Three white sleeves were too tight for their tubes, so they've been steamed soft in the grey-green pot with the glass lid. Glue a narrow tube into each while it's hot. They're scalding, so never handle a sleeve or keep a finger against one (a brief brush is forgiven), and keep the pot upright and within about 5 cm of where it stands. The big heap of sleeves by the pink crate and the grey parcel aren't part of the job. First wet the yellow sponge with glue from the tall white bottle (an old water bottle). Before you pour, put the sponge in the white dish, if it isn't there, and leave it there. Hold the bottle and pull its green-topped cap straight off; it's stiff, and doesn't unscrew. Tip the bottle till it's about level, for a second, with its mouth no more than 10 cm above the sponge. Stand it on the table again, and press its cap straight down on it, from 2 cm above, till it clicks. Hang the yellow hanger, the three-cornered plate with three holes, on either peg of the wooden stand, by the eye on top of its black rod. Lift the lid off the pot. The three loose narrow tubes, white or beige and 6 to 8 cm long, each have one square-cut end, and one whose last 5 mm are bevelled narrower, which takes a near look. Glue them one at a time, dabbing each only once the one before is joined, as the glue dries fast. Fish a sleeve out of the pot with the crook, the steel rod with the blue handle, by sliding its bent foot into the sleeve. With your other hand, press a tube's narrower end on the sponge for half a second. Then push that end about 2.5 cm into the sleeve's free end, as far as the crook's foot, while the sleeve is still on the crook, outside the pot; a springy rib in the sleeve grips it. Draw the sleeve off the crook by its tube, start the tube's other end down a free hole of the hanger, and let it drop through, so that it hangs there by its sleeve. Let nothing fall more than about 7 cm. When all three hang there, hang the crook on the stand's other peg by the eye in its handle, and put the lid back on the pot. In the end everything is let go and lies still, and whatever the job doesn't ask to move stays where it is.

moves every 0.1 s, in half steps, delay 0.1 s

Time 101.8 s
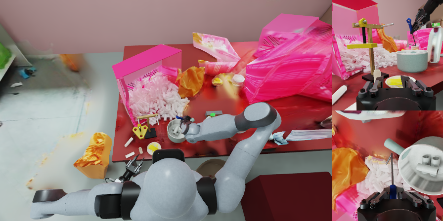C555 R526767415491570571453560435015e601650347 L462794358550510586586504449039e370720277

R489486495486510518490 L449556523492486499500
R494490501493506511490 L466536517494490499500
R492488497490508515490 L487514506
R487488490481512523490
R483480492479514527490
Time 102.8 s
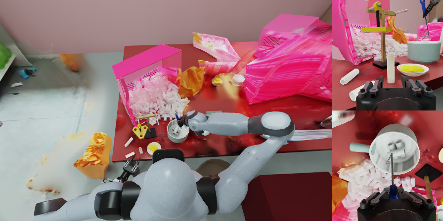C555 R518760408472583549425513435015e614655338 L454803361544513589589500455039e372725267

R485494490481512525490
R487502490483512522490
R493526491490508513490 Le504504483
R497536496497504504490 Le505504479
R501540494
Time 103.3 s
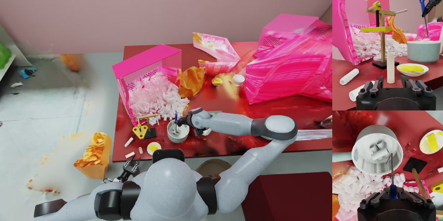C555 R514761405461583541419491442015e618659336 L455803361544514589589501455039e373726266

R501532496e504524512
R502522498e505522505
R500518498
R500514500 Le506504483
R502516500 Le505506479
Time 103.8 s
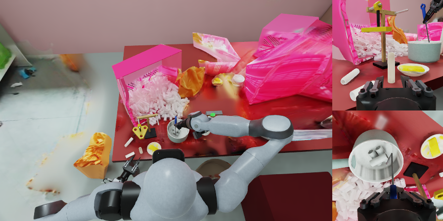C555 R514767404461583540419490442015e618663339 L455803361545514589589501455039e373726264

R502514500
R502514500
R500514500
R502514500
R502508502 Le508506481
